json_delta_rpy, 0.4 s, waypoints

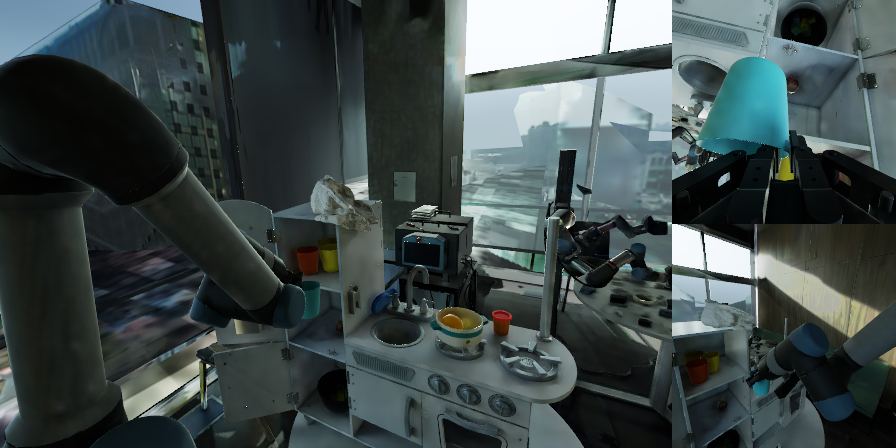R 485 233 219, 73 11 -67, -25 96 -11, 9. Camera -84 -367 585, 77 60 -24, 60 -80 -7

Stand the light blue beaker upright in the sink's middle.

{"arm": {"position": {"x": 136.4, "y": -120.4, "z": -90.5}, "rotation": {"roll": 0.9, "pitch": -1.6, "yaw": 8.2}, "grip": 0.00}}
